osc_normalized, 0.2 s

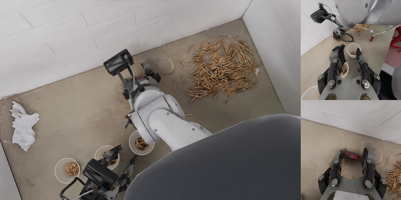R 421 -11 15, 63 2 -78, 19 -97 13, 59. L 225 83 120, 57 -78 -27, -80 -59 0, 30. Camera 192 35 1024, 15 -6 -99, -35 -94 0

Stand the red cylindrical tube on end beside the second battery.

[0.000, 0.000, 0.000, 0.000, 0.000, 0.000, -0.03, 0.001, -0.007, 0.002, -0.004, -0.006, -0.004, 0.48]
